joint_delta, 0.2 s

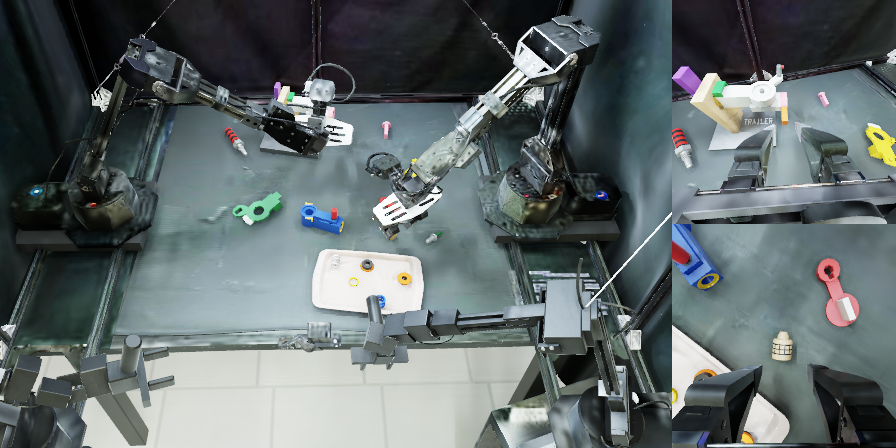R joints 22 1 42 -22 44 96, -71 -171 50, 20 16 -97, 54 -84 -2, 41. L joints 1 30 4 71 63 -116, 186 -18 116, 84 -20 -50, -23 -97 0, 29. Camera -883 -16 1017, 65 -2 -76, -2 -100 0

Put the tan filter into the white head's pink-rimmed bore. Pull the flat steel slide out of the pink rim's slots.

R500528499488488507501 L511509498510490497499
